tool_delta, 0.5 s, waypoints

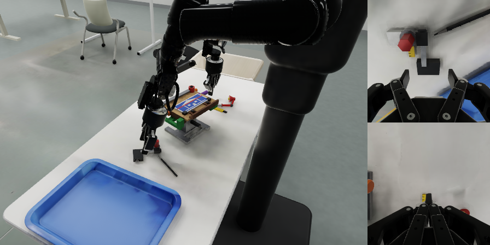R 130 606 1040, -4 100 2, 54 0 84, 0. L -141 625 690, -35 94 -6, 20 1 -98, 72. Camera 677, 0 60 80, 100 -1 0

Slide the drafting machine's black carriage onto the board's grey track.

R500500526499499506500 L498500500500500499499
